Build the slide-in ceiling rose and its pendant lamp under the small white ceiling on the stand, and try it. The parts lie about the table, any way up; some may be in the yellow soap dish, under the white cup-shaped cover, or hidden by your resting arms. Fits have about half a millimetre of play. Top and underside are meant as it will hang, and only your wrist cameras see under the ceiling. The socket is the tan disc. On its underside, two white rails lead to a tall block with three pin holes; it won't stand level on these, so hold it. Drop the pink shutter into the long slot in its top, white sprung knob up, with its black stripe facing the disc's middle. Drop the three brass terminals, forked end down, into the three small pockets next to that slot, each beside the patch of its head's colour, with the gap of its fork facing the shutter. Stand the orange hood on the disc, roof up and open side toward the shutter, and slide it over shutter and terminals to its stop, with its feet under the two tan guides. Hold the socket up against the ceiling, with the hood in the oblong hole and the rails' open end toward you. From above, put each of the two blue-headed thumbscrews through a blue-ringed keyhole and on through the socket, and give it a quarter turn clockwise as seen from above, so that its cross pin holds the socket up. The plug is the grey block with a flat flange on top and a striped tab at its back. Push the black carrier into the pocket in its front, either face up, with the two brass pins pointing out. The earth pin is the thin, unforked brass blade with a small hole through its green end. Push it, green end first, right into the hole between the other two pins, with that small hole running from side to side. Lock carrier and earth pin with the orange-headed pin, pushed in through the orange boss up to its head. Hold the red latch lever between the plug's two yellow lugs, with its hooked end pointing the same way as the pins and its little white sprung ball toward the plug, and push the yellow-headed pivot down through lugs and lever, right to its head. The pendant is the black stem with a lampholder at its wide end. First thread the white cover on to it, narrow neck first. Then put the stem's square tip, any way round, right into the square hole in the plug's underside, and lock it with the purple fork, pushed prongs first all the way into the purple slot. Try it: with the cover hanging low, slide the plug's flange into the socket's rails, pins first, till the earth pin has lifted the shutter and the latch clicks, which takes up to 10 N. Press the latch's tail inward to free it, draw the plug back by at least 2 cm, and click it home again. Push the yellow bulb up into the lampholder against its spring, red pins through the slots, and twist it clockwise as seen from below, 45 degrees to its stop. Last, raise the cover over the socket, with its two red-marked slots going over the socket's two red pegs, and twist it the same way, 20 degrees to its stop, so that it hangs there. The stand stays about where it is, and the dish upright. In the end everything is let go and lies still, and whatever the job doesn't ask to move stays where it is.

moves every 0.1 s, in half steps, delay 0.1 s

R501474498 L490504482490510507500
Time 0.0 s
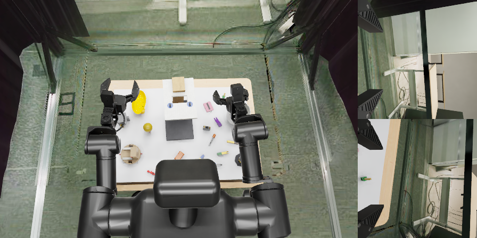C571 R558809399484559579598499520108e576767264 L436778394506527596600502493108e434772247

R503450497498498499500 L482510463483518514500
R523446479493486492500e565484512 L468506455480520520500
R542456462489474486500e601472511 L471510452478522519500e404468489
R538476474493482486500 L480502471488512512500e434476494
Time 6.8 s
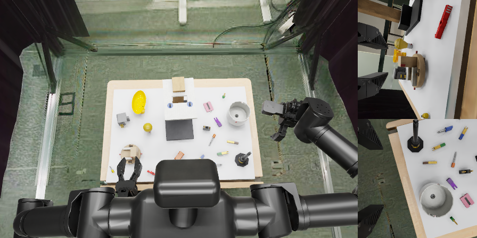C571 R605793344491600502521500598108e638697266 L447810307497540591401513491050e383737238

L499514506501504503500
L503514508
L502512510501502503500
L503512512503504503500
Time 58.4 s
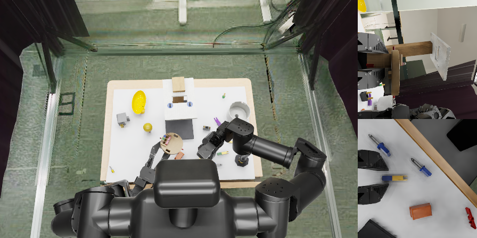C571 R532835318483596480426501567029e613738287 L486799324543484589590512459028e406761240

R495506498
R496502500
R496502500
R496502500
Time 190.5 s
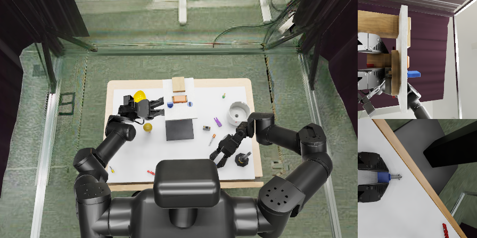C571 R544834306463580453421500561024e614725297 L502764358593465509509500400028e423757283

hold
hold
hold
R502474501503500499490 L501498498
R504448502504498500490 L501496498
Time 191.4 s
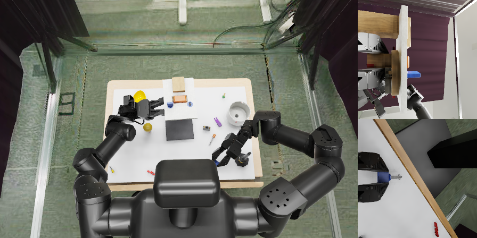C571 R546824308463584461417488554024e621718293 L502764358593465509509499400028e422757283

R504454526531480514490 L500496500
R504454526532478512490 L500496500
R504452524533478510490 L500496500
R504450526532478512490 L500496500
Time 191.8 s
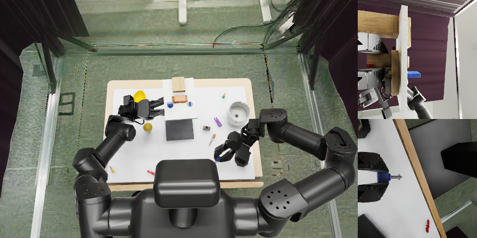C571 R547816312460588473411471536024e627712288 L502764358593465509509499400028e422757283

R504450526532478512490 L500496500
R505452527533476510490 L500496500
R504450526531476510490 L500496500
R503448528531476510490 L500496500
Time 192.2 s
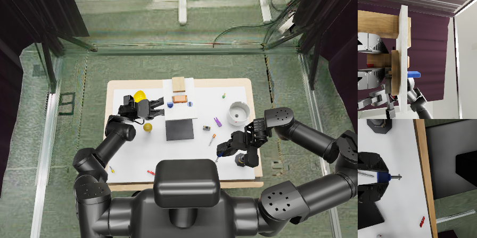C571 R548807316457589486410458513024e631707283 L502764358593465509509499400028e422757283

R501446527531476510490 L500496500
R501446527532476508490 L500496500
R501446527532474508490 L500496500
R501444527532474508490 L500496500
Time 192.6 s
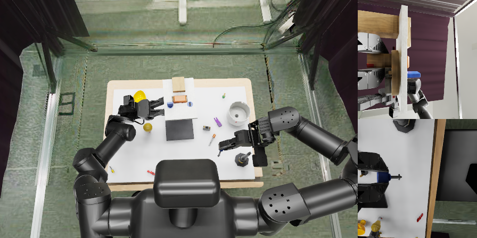C571 R549798320453588497413453488024e633703279 L502764358593465509509499400028e422757283

R500444529530474507490 L500496500
R499442526530474507490 L500496500
R497442527530474507490 L500496500
R497442527530472507490 L500496500
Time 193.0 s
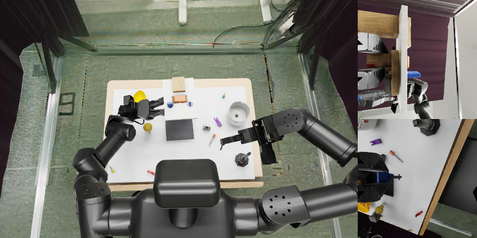C571 R550787325448585505420454462024e635699275 L502764358593465509509499400028e422757283

R494440528530472507490 L500496500
R493440530530472507490 L500496500
R489440528528472506490 L500496500
R488440527528472506490 L500496500
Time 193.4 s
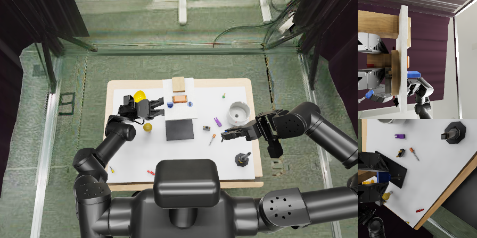C571 R549777330442581511432460438024e636697272 L502764358593465509509499400028e422757283

R485438528528470506490 L500496500
R482436529528470506490 L500496500
R475434530528470506490 L500496500
R471436531526470505490 L500496500
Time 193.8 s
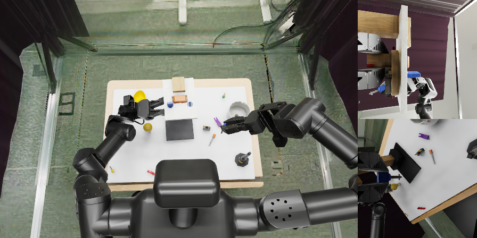C571 R546765335436576512449470419024e636695272 L502764358593465509509499400028e422757283

R464436530524468504490 L500496500
R460436530524468504490 L500496500
R472456523516480503490 L500496500
R469458521514482504490 L500496500
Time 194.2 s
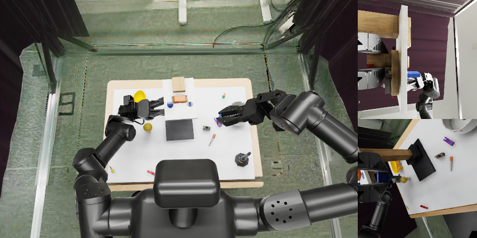C571 R540754340432572509468482407024e635694277 L502764358593465509509499400028e422757283

R459452523516474503490 L500496500
R461454524514478502490e481510542 L500496500
R457458522511480500490e476510548 L500496500
R447460520511478500490 L500496500
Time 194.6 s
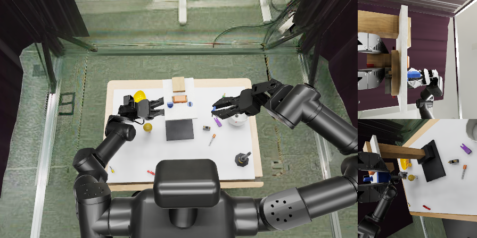C571 R533746344430571505483491402024e631694284 L502764358593465509509499400028e422757283

R439454523511476500490 L500496500
R441454524511478500490 L500496500
R444462521509482500490 L500496500
R451470515504484500490 L500496500
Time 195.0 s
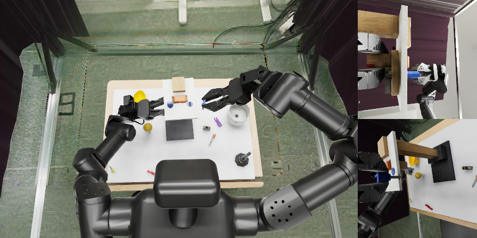C571 R523739348430571499498496400024e625694295 L502764358593465509509499400028e422757283

R461476513503488499490 L500496500
R468480512503492499490 L500496500
R480486506503494499490 L500496500
R485498504 L500496500
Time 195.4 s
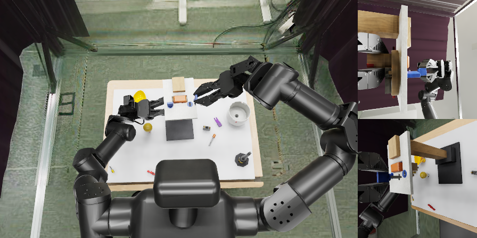C571 R516735350430571495505498400024e619693302 L502764358593465509509499400028e422757283

R487506505503496499490 L500496500
R485510504 L500496500
R486510502500496500490 L500496500
R486510502 L500496500
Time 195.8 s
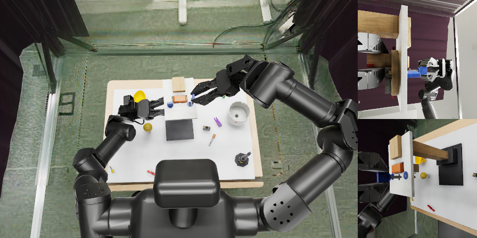C571 R513736351431572494508499400024e617693304 L502764358593465509509499400028e422757283

R486508502501496498490 L500496500
R488506501 L500496500
R493502501 L500496500
L500496500
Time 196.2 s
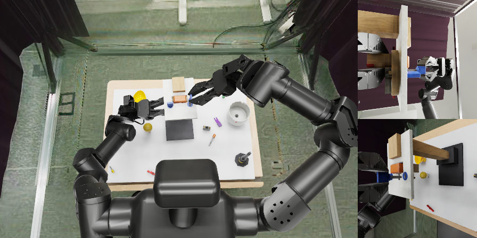C571 R511738352431572493509499400024e615693305 L502764358593465509509499400028e422757283

L500496500
L500496500
L500496500
L500496500
L500496500
L500496500
R498504499 L500496500
R500508500 L500496500
R500510500 L500496500
R500514500 L500496500
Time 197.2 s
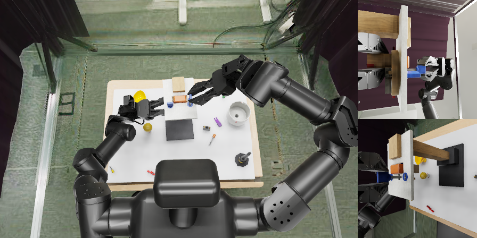C571 R511738352431572493510499400024e615693306 L502764358593465509509499400028e422757283

R500514500 L500496500
R501514498 L500496500
R500512500 L500496500
R500512500 L500496500
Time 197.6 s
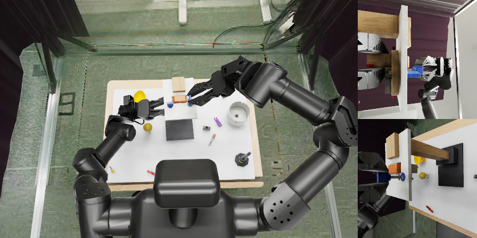C571 R511740352431572493510499401024e615694306 L502764358593465509509499400028e422757283

R502512501 L500496500
R503514499 L500496500
R501516498 L500496500
R501520498 L500496500
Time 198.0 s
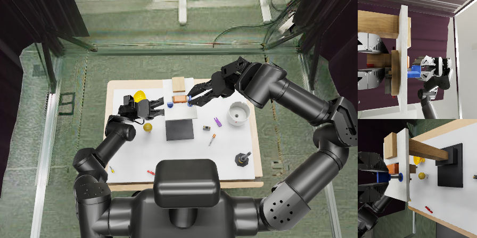C571 R511742352431572493510499400024e615695305 L502764358593465509509499400028e422757283

R500500500 L500496500
R500500500 L500496500
L500496500
L500496500
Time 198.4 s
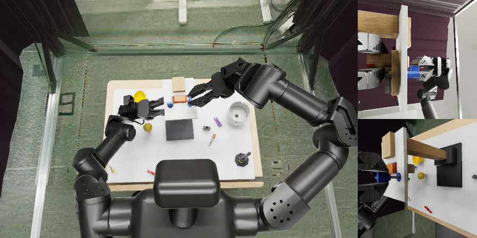C571 R511743352431572493510499400024e615695305 L502764358593465509509499400028e422757283

L500496500
R500506500 L500496500
R500512500 L500496500
R501514498 L500496500
R501516498 L500496500
R501516498 L500496500
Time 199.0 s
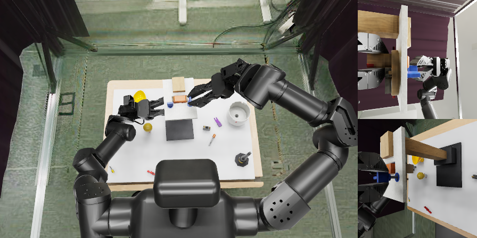C571 R511745352431572493510499400024e615696305 L502764358593465509509499400028e422757283

R501516498 L500496500
R501516498 L500496500
R502516496 L500496500
R502514496 L500496500
